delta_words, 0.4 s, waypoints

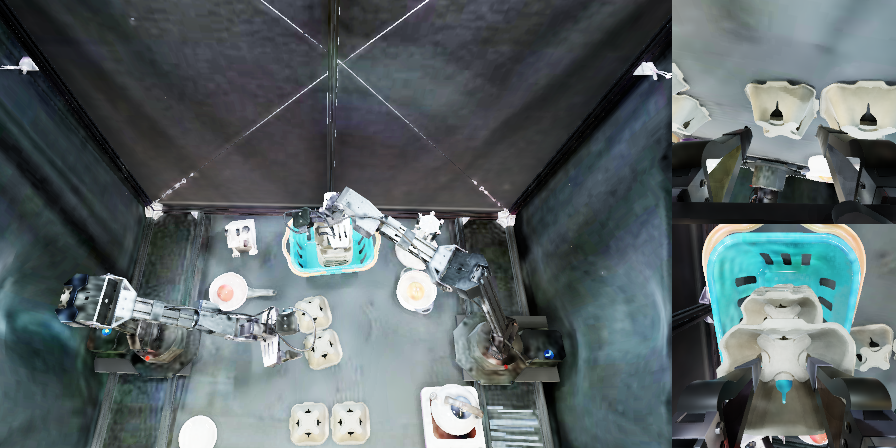R 14 1047 488, -11 99 7, 12 9 -99, 42. L -81 1174 216, 70 72 -3, -11 15 98, 60. Camera 1254, 2 90 44, 100 -2 0

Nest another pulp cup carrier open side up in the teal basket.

R right 3 down 21 away 12 tipnear 3 ccw 1 tipright 6 open 19 L right 5 up 6 near 1 tipright 1 open 1
